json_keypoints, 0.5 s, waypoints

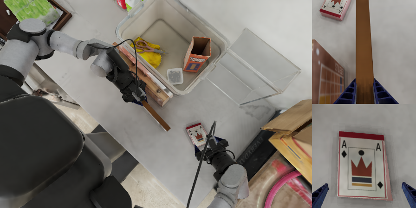R 369 -400 72, 21 52 -83, 93 -37 0, 103. L 297 -44 172, -5 -72 -69, -100 8 -1, 24. Camera 249 -168 1019, 10 9 -99, 68 -74 0
{"right": {"points": [344.0, -462.3, 171.5, 311.6, -377.5, 71.6, 426.1, -423.2, 71.8]}, "left": {"points": [302.8, 42.5, 254.7, 275.3, -42.1, 171.3, 318.9, -45.6, 171.9]}}

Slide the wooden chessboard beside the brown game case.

{"right": {"points": [344.2, -462.1, 171.6, 311.7, -377.4, 71.7, 426.3, -423.0, 71.9]}, "left": {"points": [317.4, 124.6, 257.4, 306.2, 37.6, 174.9, 326.2, 36.7, 175.6]}}
